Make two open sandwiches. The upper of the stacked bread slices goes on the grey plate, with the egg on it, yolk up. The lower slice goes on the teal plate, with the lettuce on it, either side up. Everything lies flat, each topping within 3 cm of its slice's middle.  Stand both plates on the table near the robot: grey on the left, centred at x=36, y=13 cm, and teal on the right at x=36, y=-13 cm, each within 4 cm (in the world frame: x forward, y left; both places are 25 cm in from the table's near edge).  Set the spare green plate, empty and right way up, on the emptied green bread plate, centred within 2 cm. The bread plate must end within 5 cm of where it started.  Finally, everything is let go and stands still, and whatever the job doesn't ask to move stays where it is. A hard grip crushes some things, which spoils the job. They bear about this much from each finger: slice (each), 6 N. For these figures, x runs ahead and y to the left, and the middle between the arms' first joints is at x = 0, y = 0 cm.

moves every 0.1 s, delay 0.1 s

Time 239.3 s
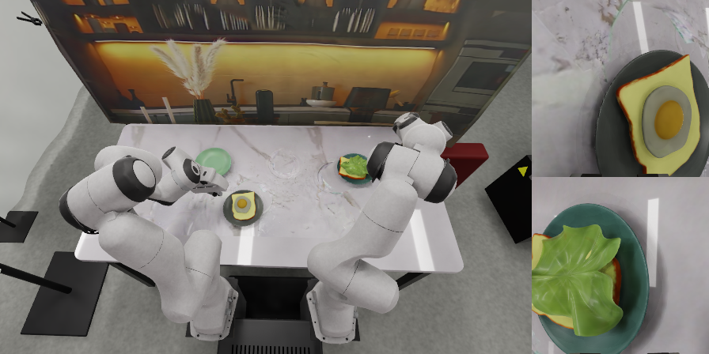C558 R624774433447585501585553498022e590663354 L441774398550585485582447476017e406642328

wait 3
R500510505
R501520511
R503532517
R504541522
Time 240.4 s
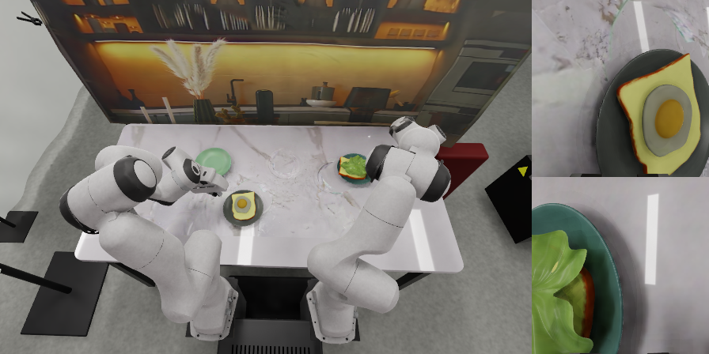C558 R625785437447585499585553498022e592672359 L441774398550585485582448476017e406642328

R497516513502502500500
R495514511502502500500
R496511509503502500500
R497508508503502500500
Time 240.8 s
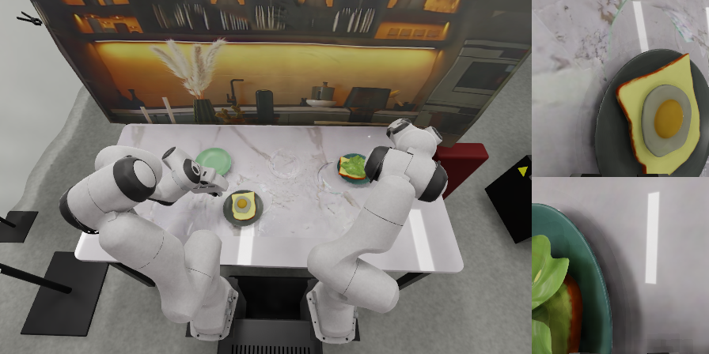C558 R624789439447585498585553498022e592676361 L442774397550585485582447476017e406642328

R494506507503502500500
R491505507503502500500
R491505507503502500500
R490506506503503500500
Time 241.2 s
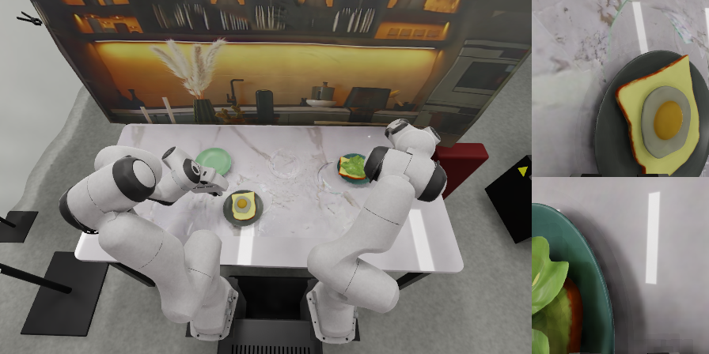C558 R623790439447584498584553498022e592676361 L442774398551585485581447476017e406643328

R489506505503503500500
R488506503503503500500
R487506502503503500500
R487505502503503500500
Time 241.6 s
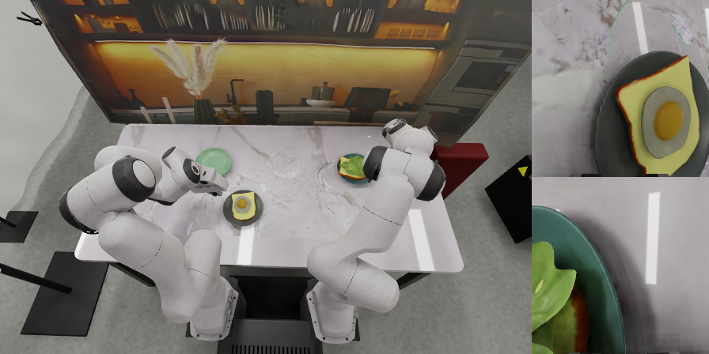C558 R621791440447585498585553499022e591676362 L442774398551585485581447476017e406643328

R489504501503503500500
R492502501503503500500
R494501501503503501500
R495500501503503501500
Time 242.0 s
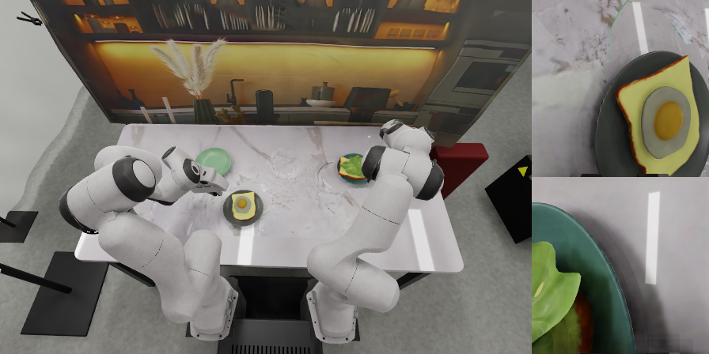C558 R619792441447585498585553499022e591676362 L442774398551585485581447476017e406643328

R495500501503503501500
R495500501503503501500
R496500500502502500500
R497498499
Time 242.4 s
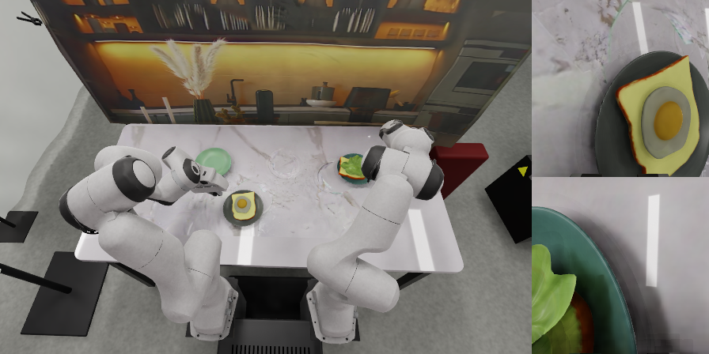C558 R618792441447585500585553498022e591676362 L442774398551585485581447476017e406643328

R499497498
R500496498
R501497499
hold
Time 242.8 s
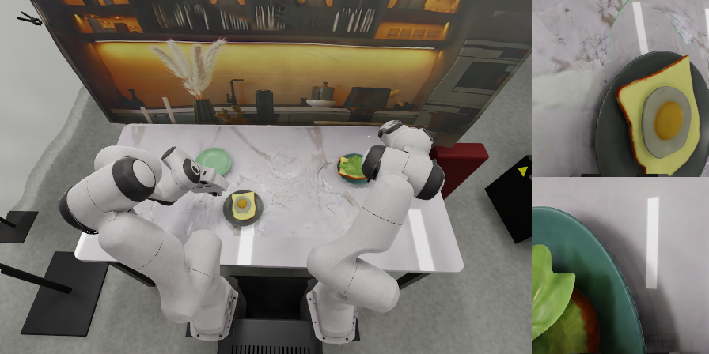C558 R617792441447585501585553497022e590675362 L441774398551585485582447476017e406643328

hold
hold
hold
hold
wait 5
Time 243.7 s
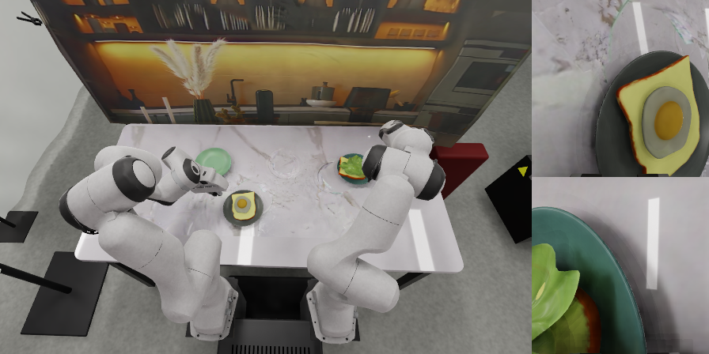C558 R617791441447585501585553498022e591675361 L441774398551585485582447476017e406643328

R500502500500500500479
R500502500500500500479
R500502500500500500494
hold
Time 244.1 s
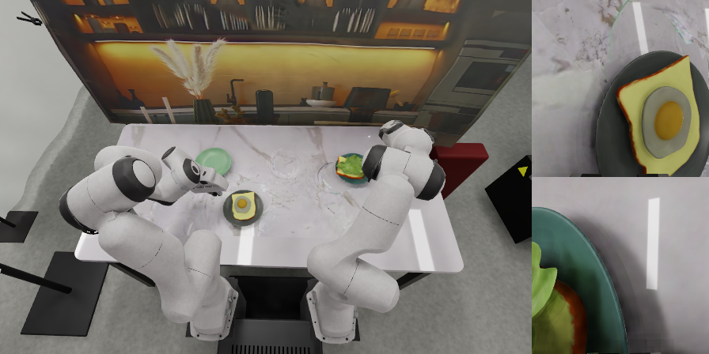C558 R617791441447585501585553498005e591675361 L441774398551585485582447476017e406643328

hold
hold
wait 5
R501500501500500500519
R501500501500500500519
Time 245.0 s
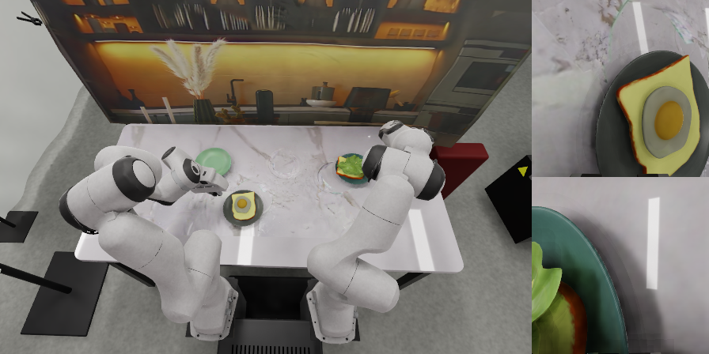C558 R617792441447585501585553498006e591675362 L441774398551585485582447476017e406643328

R501500501500500500517
hold
R501498501
R501498501
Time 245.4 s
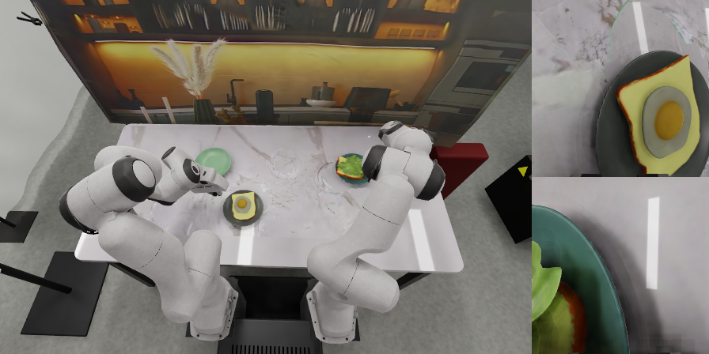C558 R617792440447585501585553498023e591675362 L441774398551585485582447476017e406643328

R501498501
R501498501
R506490501
R511482501
R515470493
R516459485
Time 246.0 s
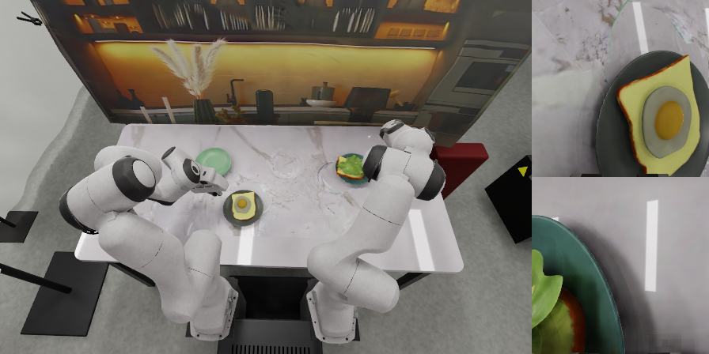C558 R619791442448585502585552498023e591674361 L441774398551585485582447476017e406643328

R514454477
R511454472
R505463471497498501500
R500471472497498501500
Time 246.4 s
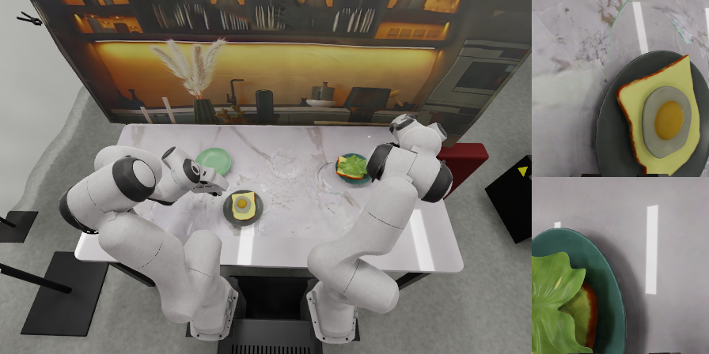C558 R625779440447585504585553498023e592669358 L441774398551585485582447476017e406643328

R496483476497498500500
R495490480497498500500
R494494483497498500500
R495496485497498500500
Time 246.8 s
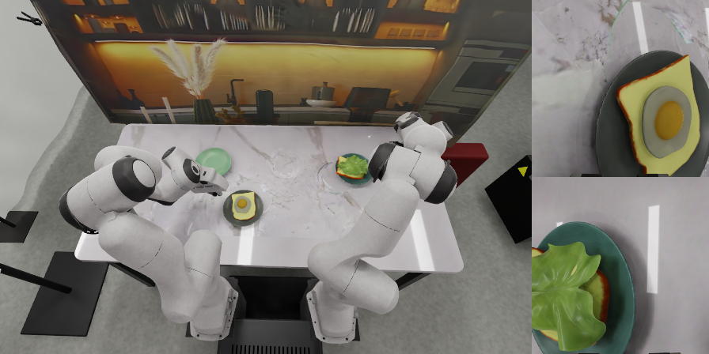C558 R625775437447584504584553498023e591665355 L441774398551585485582447476017e406643328

R496496486497498500500
R496495487497498500500
R497495489
R498495492
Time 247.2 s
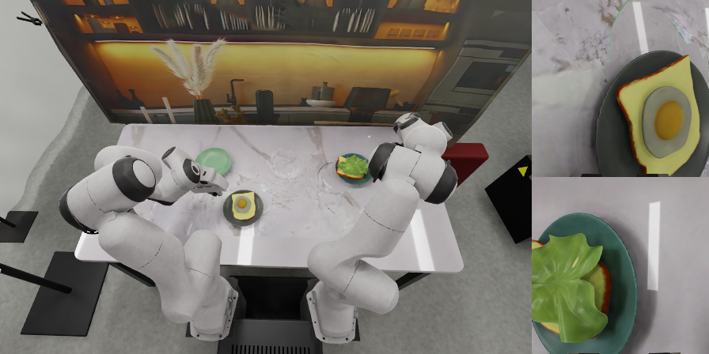C558 R625775435446584503584554498023e591664354 L441774398551585485582447476017e406643328

R498497496
R499499498
hold
R499502501
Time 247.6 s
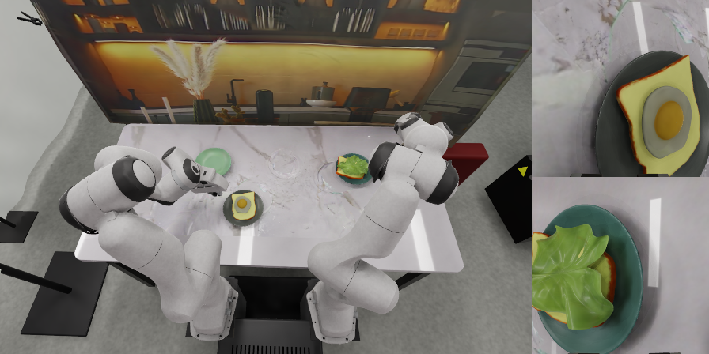C558 R624773433446584501584554498023e590663353 L441774398551585485582447476017e406643328

R500502502
R500502502
R501501502
R501501502
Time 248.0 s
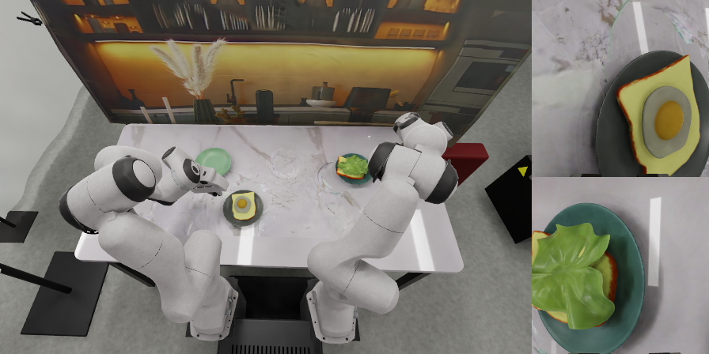C558 R624773433446584501584554498023e590663354 L441774398551585485582447476017e406643328

R502501502
R501501502
R501501502
R501512508
R501522513
R501534520
R501542526
R502535524
R500532523
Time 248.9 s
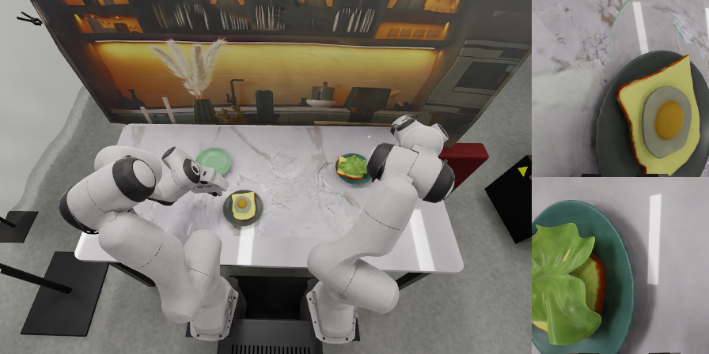C558 R623781435446584499584554498023e591668357 L441774398551585485582447476017e406643328

R498528521502502499500
R499520518502503499500
R497516515502503500500
R495514513502503500500
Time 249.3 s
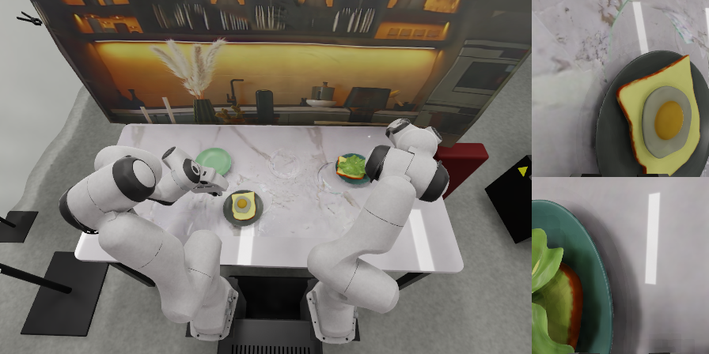C558 R623788438447585498585553499023e592674360 L441774398551585485582447476017e406643328

R496510512502503500500
R498507511502503500500
R495505511502504500500
R492505510502504500500
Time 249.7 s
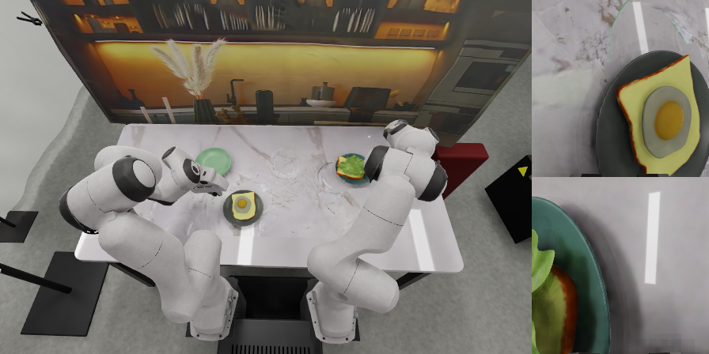C558 R621790438447585498585553499023e592675361 L441774398551585485582447476017e406643328

R492504510502504500500
R490505509502504501500
R489505507502504501500
R488505506502504501500
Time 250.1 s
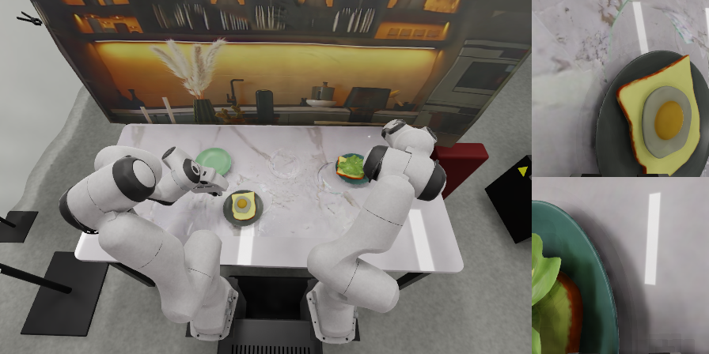C558 R620790439447585498585553500023e591675361 L441774398551585485582447476017e406643328

R488506505502504500500
R487505505502504500500
R490504504501504500500
R492502504501504501500
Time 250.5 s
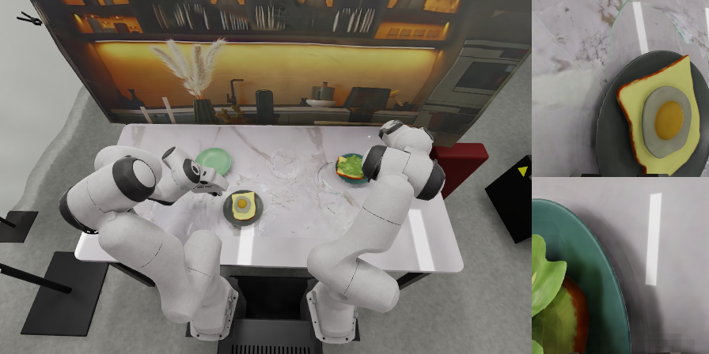C558 R617792440447585498585553500023e591675362 L441774398551585485582447476017e406643328

R495501504501505501500
R497500504502505500500
R497500504502505500500
R497500503502504500500
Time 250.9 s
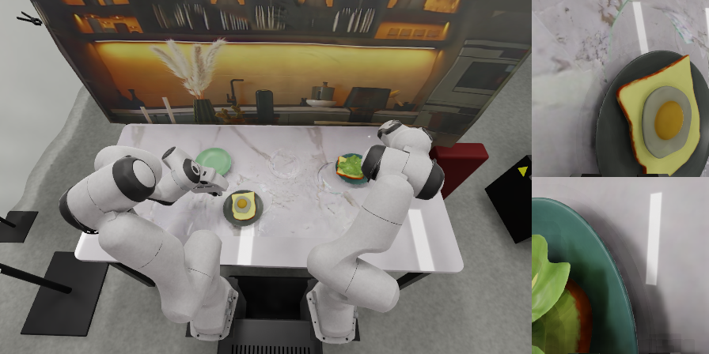C558 R617792440447585498585553500023e590675362 L441774398551585485582447476017e406643328

R497500502501503501500
R497499501
R499498500
R501497500
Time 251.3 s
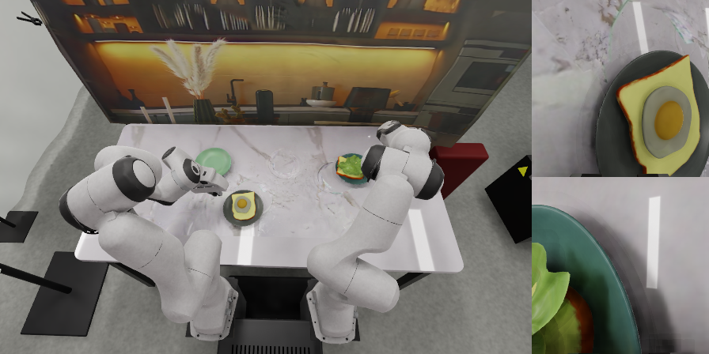C558 R615793441447585501585553498023e590675362 L441774398551585485582447476017e406643328

R501497499
R501498499
hold
hold
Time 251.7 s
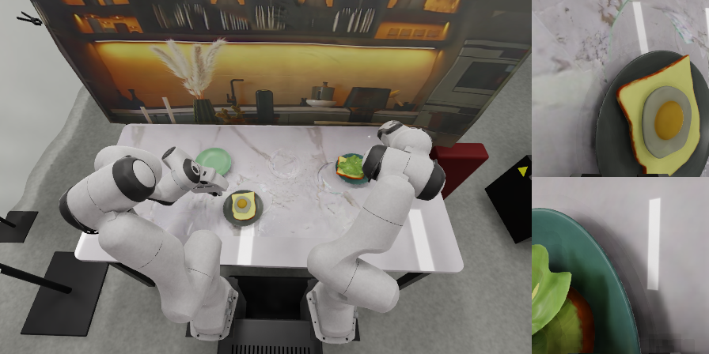C558 R616792441447585501585553498023e591675361 L441774398551585485582447476017e406643328

hold
hold
R500500500500500500477
R500500500500500500477
R500500500500500500493
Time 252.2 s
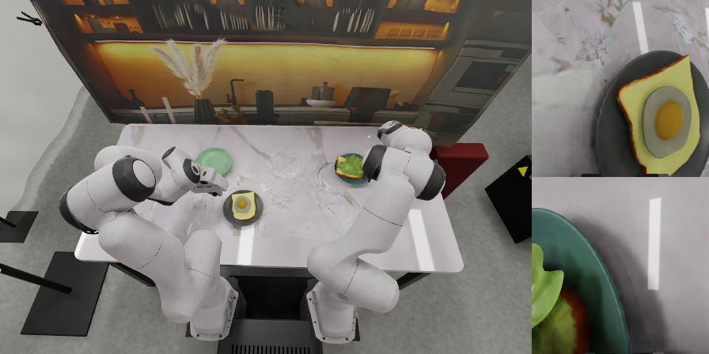C558 R616792441447584501584554498007e591675361 L441774398551585485582447476017e406643328

R500500500500500500495
R500500500500500500495
R500500500500500500495
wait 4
R500497500500500502495
R499495500500500505495
R499492500500500508495
